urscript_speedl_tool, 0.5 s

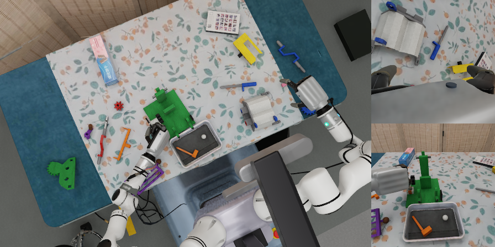R 383 1184 247, -56 81 17, -50 -50 70, 99, tips -9 40 130, -9 156 138, -17 87 82, -34 86 77, -53 91 74. L -136 1291 130, -48 50 72, 83 1 55, 4, tips -5 80 131, -3 110 136, 7 85 85, 25 87 81, 44 93 78. Camera 1385, 0 99 11, 100 0 0

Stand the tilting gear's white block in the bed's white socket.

speedl(in_tool([0.000, 0.000, 0.000, 0.00, 0.00, 0.00]), a=5) # right
rq_move(0) # right
set_thumb([0.000, 0.000, 0.000]) # right
set_index([0.000, 0.000, 0.000]) # right
set_middle([0.000, 0.000, 0.000]) # right
set_ring([0.000, 0.000, 0.000]) # right
set_little([0.000, 0.000, 0.000]) # right
speedl(in_tool([-0.018, 0.000, 0.010, 0.00, 0.00, 0.00]), a=5) # left
rq_move(255) # left
set_thumb([0.000, 0.000, 0.000]) # left
set_index([0.000, 0.000, 0.000]) # left
set_middle([0.000, 0.000, 0.000]) # left
set_ring([0.000, 0.000, 0.000]) # left
set_little([0.000, 0.000, 0.000]) # left
